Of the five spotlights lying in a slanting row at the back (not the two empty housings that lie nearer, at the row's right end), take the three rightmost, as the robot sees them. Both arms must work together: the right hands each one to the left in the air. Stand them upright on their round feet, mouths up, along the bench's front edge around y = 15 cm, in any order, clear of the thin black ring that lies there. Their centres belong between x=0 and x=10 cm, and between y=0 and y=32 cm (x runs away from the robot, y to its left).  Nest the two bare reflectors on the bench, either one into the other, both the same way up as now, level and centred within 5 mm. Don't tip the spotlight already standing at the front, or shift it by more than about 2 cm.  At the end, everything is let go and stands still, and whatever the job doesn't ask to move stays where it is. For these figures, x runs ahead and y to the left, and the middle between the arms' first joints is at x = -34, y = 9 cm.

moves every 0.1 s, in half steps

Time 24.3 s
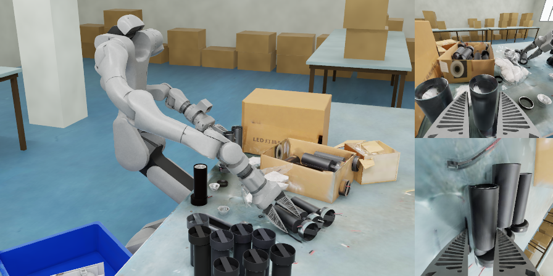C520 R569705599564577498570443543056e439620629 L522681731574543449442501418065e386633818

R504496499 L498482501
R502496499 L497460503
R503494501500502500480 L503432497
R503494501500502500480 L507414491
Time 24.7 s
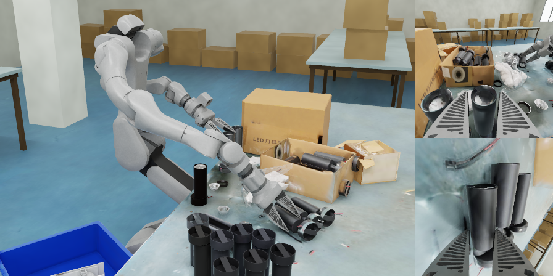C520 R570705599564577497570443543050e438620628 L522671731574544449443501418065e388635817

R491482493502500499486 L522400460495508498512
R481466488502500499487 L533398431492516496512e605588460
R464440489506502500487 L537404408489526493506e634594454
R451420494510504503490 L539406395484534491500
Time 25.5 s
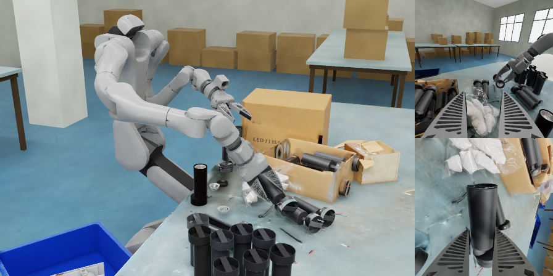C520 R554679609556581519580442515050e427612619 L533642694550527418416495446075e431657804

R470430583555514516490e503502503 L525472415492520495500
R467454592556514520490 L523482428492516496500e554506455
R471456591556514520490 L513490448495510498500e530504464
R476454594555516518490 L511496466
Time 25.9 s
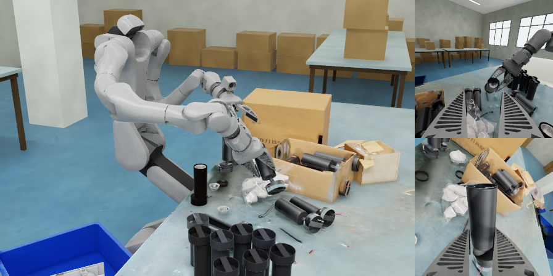C520 R548668627549574546587453484050e427613619 L536640681543523412411494455075e441658797

R476462600555516518490 L507498485
R474464605556514520490 L505500496
R475474601549512518490
R479478597542510517490
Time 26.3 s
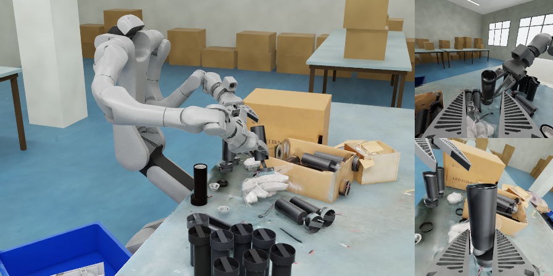C520 R545660648547559566588474461050e423615620 L536639680542523412411495455075e442658796

R484488585530506513490
R487494571522504509490e477502495
R493496551515502505490e483498495
R494498532508502504490
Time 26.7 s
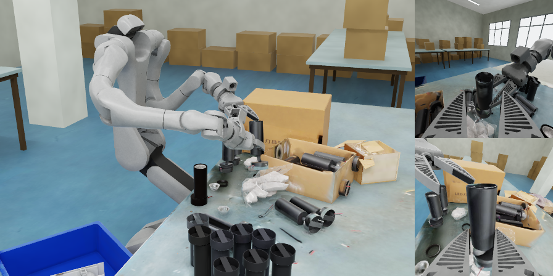C520 R543660660546552572588484455050e419616619 L537639680543523412411495455075e442658796

R500490519
R495498510
R496500506
R496498508
R496498508
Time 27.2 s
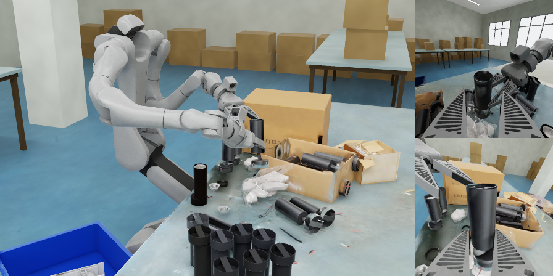C520 R543659661546551572588485454050e419616619 L537639680543523412411495455076e442658796

R496498506
R495498504
R497498503
hold
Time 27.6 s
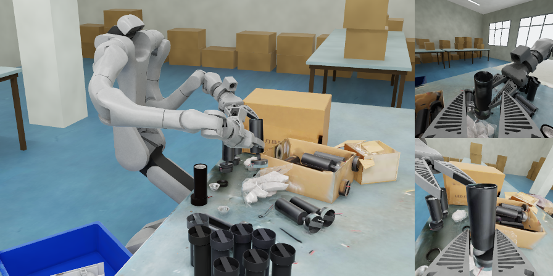C520 R543660661546551573588485455050e419616619 L537639680543523412411495455076e442658796

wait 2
L507504485
L513510470
L522512456498500501500
L528516447
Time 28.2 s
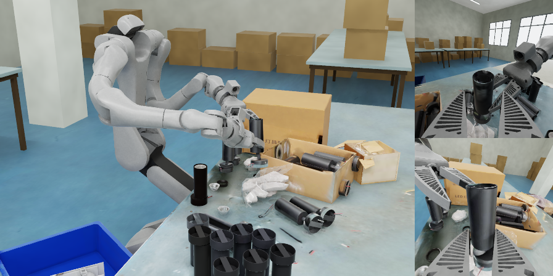C520 R543659661546551573588486455050e419616619 L540642673543523412411494455076e445658792

L525512451496500501500
L519508459
L513502470
L507500478
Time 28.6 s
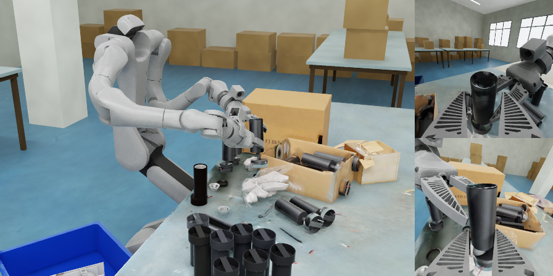C520 R543659661546551573588486455050e419616619 L543645666543522412411493455076e448657788

L505498490498500501461
Re500488494 L501496496498500501461e513498508
Re500488494 L501496497500500500481e512500510
L502496499500500500484
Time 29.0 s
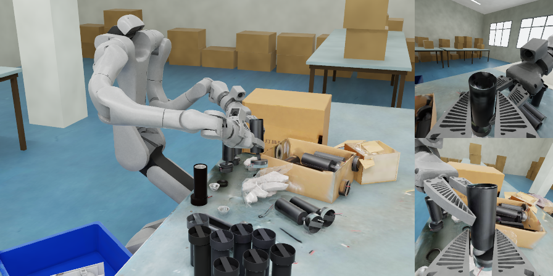C520 R543659661546551573588486454050e418615618 L543645664542522412411492455053e449657788

R501500502499498498527 L501494502500500500484
R499502503500498500527 L501498502500500500484
R490494484500500500520
R482484468
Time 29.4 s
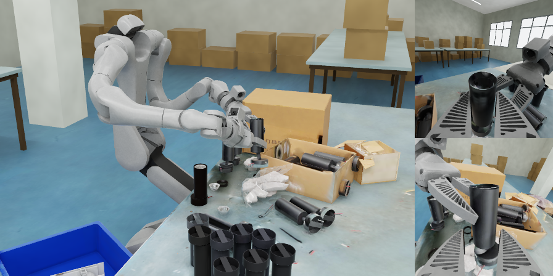C520 R542659661545551573588486455075e418615618 L544645665543522412411492455053e449657788

R452496473488500507500 L486500514502498499490
R427514481478498514500 L470502530504494501490
R416546503464498524500 L449518554508488504490
R416566520455498529500 L435528574510484505490
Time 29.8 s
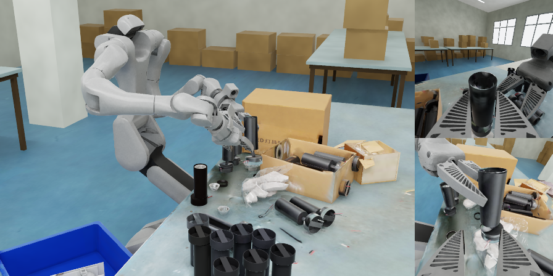C520 R527664660536569563591489459076e410607614 L537645672548525416414494449053e440658792

R424566532455496529485 L424544589513480506490
R437560531457496528485 L419554599515478505490
R445558535459496528493e559520511 L418566602515478507490
R448558540459494528500e577526519 L420570601515480507490
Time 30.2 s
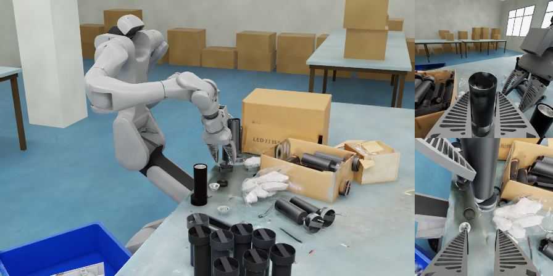C520 R512678665517591537593497465059e416607615 L522655692559534427423497436053e416653804

R451564547466494523500 L430570589513482508490
R463554545470496517500 L441570579511484507490
R472554535481498511500 L456564561510486505490
R484546531491498505500e529500509 L468558546508488505490
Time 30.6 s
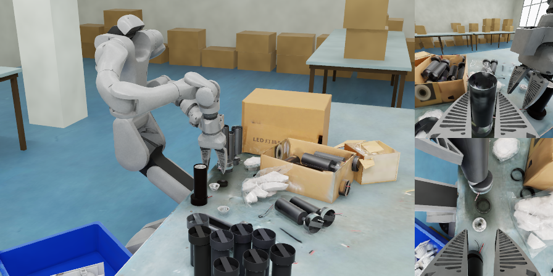C520 R503691673505598520594502467059e428611619 L513667706566541437431500428053e396642814

R491540516e513492502 L480544528506492504490e455466505
R504520505 L492534518503496501490e471480498
R504512501 L496518508
R498508501 L496506499
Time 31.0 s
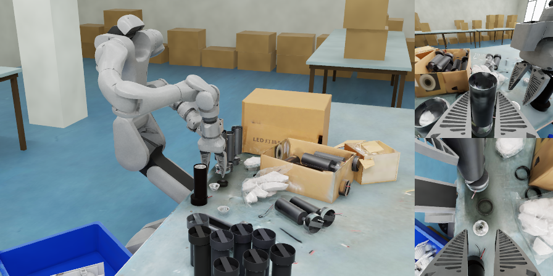C520 R504694674506598519595501467059e429611619 L511672709567543440433501426053e390638815

R494508500
R493506498
R493506498
R496504499
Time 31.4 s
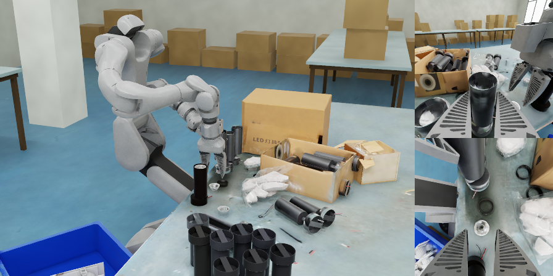C520 R503695674505598519595502467059e429611619 L511672709567543440433501426053e390638815

hold
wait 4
R500504500 L498510501501498502490
R500508500 L498520501
R499524503 L501524504
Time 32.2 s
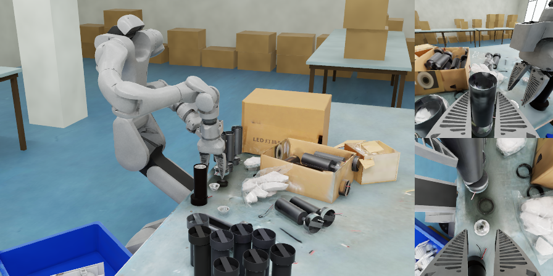C520 R503696674505598519594502467059e429612620 L511674709567543440433500426053e390637815

R500536506 L504522505
R499540509e499506503 L503518503502500499490
R501540508e501506502 L503516503
R510524505 L503510503
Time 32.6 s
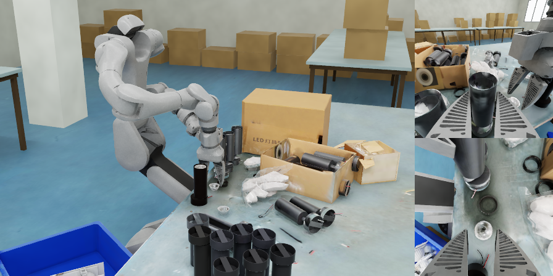C520 R503704675504598519594502467059e429614621 L511678709567544440433500426053e390637815

R509520507 L503508501
R503520508 L503506503502498499515
R502516506 L503504503502498499515
R503508503499498498491 L503502503502500499512
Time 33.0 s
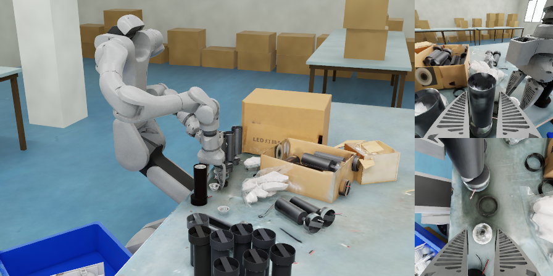C520 R503708676504598519594502467057e429615621 L511678708567544440433500426065e390637815

R503502503499498498491 L504504505
R503500503499498498480 L495494515
R503500501499500498485 L485482523
R503500501500500500494 L470466530
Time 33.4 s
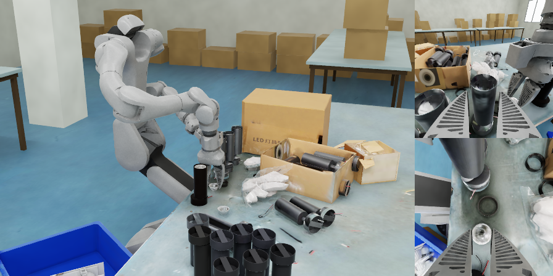C520 R503708676505598519594502467040e429615622 L509675711567544440433501426065e387634817

R503498501502500499495 L460456536
R511482500502502499495 L461458533
R518464498500504500495 L468464529e461450516
R542450470499510498505 L479474518e470462505
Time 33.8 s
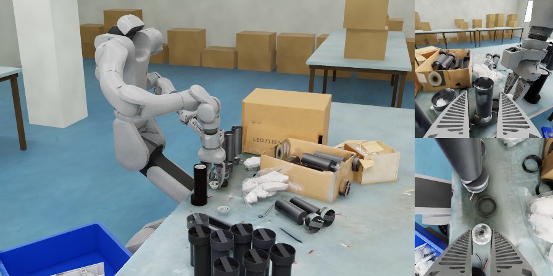C520 R505704675504598519594503465040e430614621 L503666717567544440433501426065e381625822

R563442443499514498500 L485484512
R560452406499518498500 L494492506
R552460386501522496500 L497498503
R530474370499524498500
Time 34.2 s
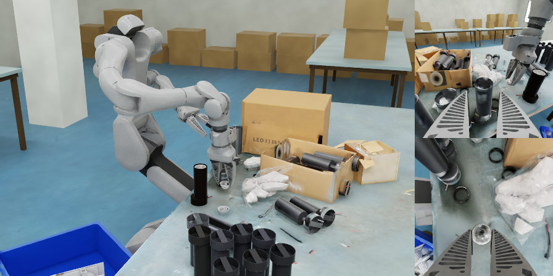C520 R514697656507598518588502452040e430609619 L501665718567544440433500426065e379622822

R516484367499522498500e468468477
R504490380501520497500e465472479
R496494389499518498500 Le491498488
R486502414499514498500 Le491496486
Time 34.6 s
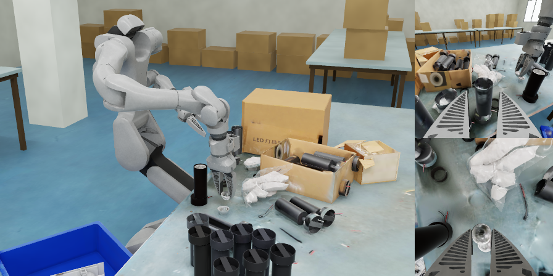C520 R513697633510598517581502441040e423604615 L501665718567544440433501426065e378622822

R479504435499512498500
R481504458500508500500
R484504474
R495500491
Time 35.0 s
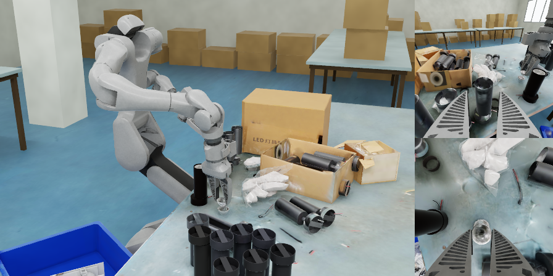C520 R510698625511598516578502437040e418603614 L501665718567544440433501426065e378622821

hold
hold
hold
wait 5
R501504504
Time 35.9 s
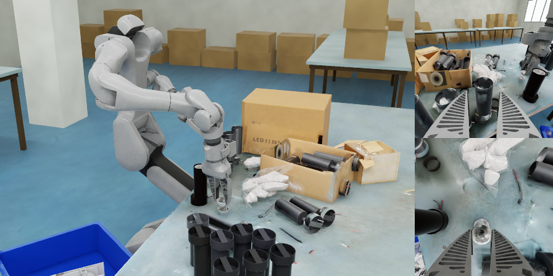C520 R510698625511598516578502437040e418604614 L501665718567544440433501426065e377622821

R504508505
R506518506
R507524508
R503524509
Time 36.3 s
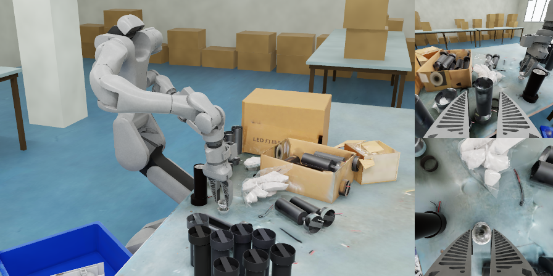C520 R511701627511598516578502437040e419605614 L501665718567544440433501426065e377622821

R502524506
R501520502
R498516501
R496510501500502500514
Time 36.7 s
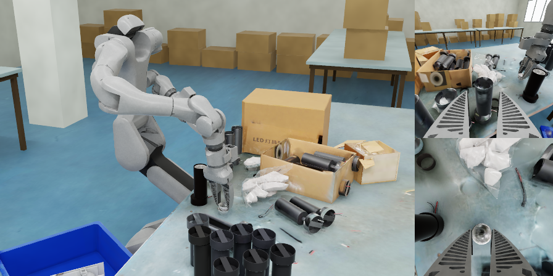C520 R511703627511598516578502437040e420606615 L501665718567544440433501426065e377622821

R496508501500502500514
R497504499500500500510
hold
R495480493
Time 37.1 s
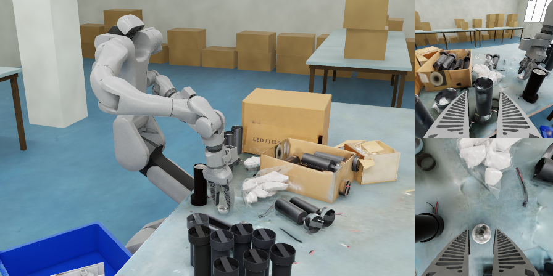C520 R511704628511598517578502437053e419606615 L501665718567544440433501426065e377622821

R492458490
R503440473
R512434462
R516448462
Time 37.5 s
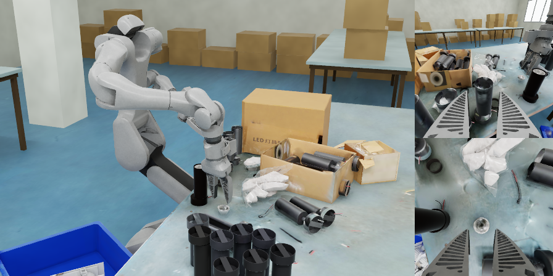C520 R510694624510598518578503437053e418602613 L501665718567544440433501426065e377622821

R516464469
R510482481
R507490491
R504494494
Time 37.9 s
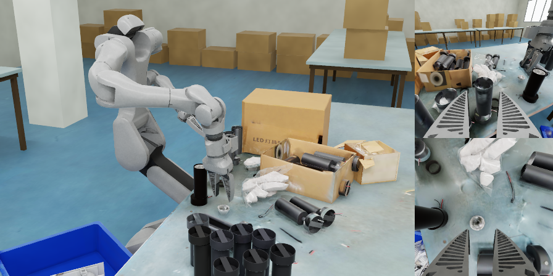C520 R511692621511598517578503437053e419601613 L501665718567544440433501426065e377622821

R504494494
R505494496
R505496496
R503498497
hold
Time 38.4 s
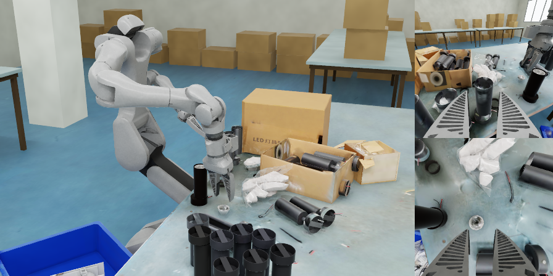C520 R511691621511598517578502437053e419601613 L501665718567544440433501426065e377622821

hold
hold
hold
hold
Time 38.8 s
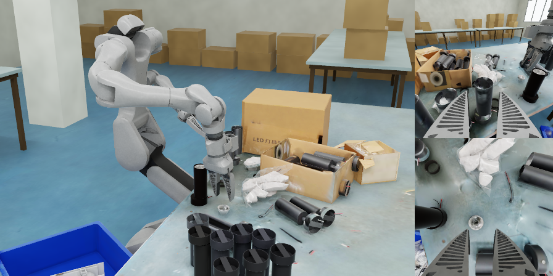C520 R511691621511598517578502437053e419601613 L501665718567544440433501426065e377622821

hold
hold
hold
hold
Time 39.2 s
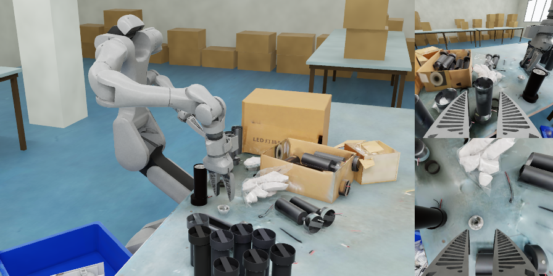C520 R511691621511598517578502437053e419601613 L501665718567544440433501426065e377622821

hold
hold
hold
hold
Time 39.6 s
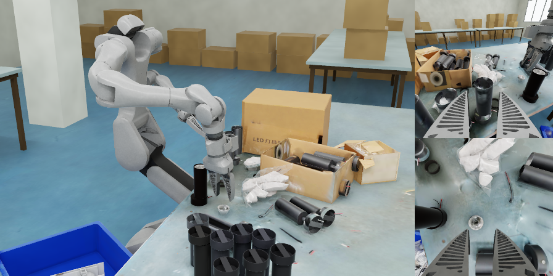C520 R511691621511598517578502437053e419601613 L501665718567544440433501426065e377622821

done
